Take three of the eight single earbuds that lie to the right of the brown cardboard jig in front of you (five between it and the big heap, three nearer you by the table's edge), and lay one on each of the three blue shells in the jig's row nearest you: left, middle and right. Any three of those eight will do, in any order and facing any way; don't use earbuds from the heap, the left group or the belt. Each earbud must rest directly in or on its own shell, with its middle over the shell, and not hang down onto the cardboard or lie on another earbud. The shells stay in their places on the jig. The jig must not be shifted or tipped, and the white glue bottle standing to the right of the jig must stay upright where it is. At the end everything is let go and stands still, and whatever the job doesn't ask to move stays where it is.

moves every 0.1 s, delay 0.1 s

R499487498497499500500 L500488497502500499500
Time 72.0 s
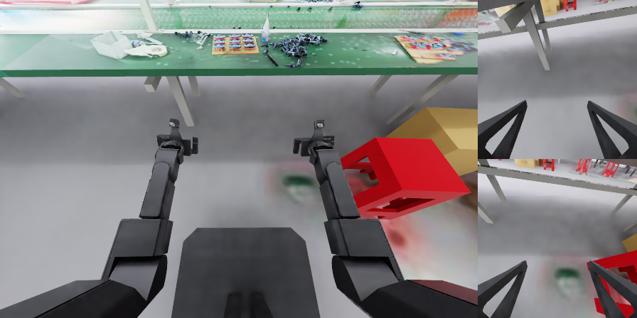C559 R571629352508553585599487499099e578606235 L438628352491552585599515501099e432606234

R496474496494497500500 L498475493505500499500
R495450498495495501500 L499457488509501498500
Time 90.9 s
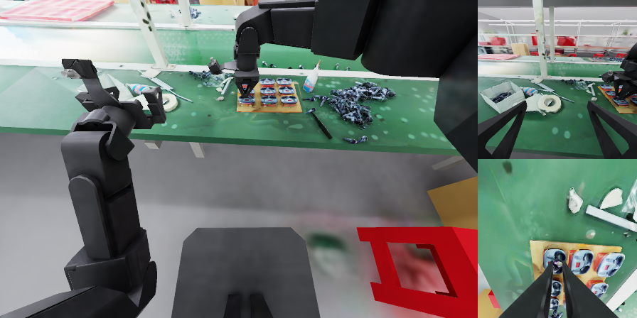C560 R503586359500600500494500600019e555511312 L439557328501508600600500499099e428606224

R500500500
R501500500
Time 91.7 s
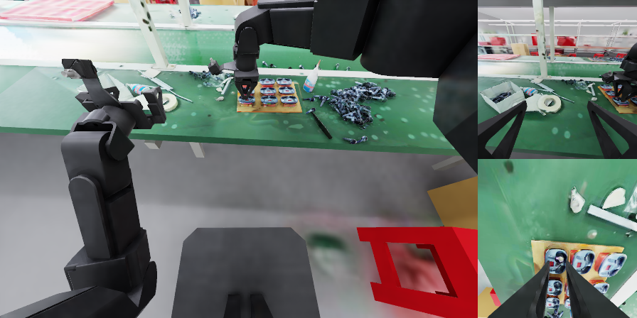C560 R503586358501600499494501600025e555511312 L439557328501508600600500499099e428606224

R544476506504505502500
R562481507505506501500e557480491
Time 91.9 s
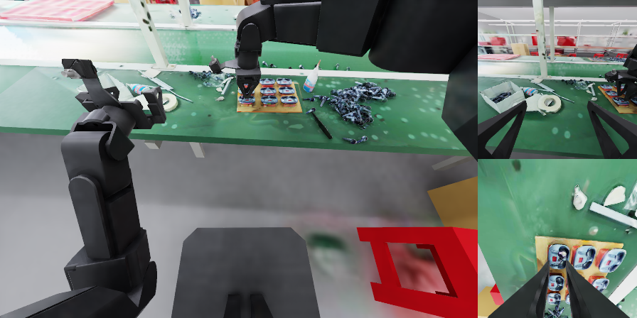C560 R507583358501600500495500600025e560509311 L439557328501508600600500499099e428606224

R571488505505506501500
R571490501504505500500
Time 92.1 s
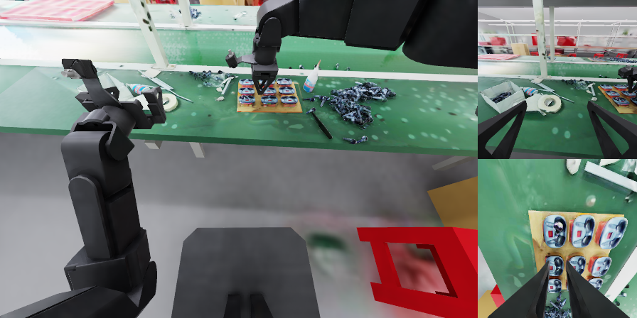C560 R519581359499600503500497600025e571507310 L439557328501508600600500499099e428606224

R570492500504505500500
R571491502505506500500
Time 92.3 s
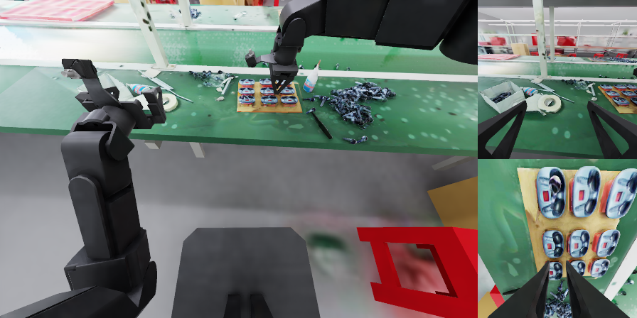C560 R533582359500600505503495600025e581505307 L439557328501508600600500499099e428606224

R565491502504506501500
R560492502504505501500e545502478
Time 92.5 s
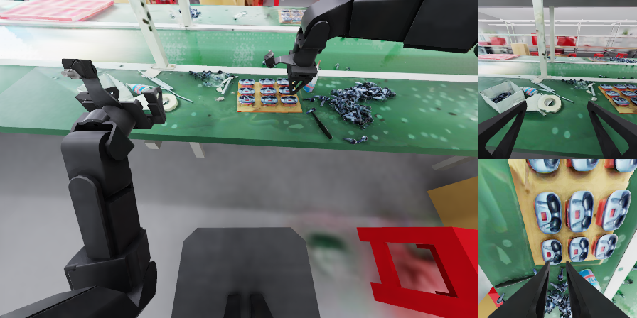C560 R546582359500600507507493599025e591505303 L439557328501508600600500499099e428606224

R544497502504504501500e533506483
R529502501503504503500
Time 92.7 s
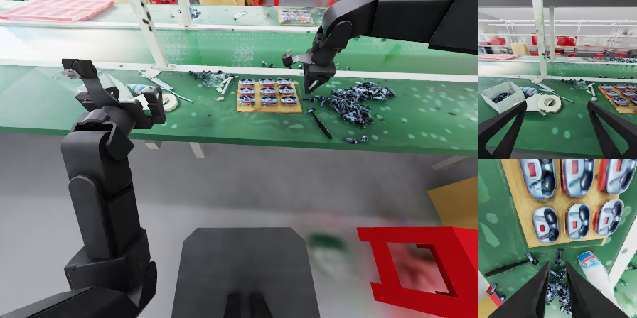C560 R557580360501599511510489599025e598505300 L439557328501508600600500499099e428606224

R516513497
R508515497500502501500
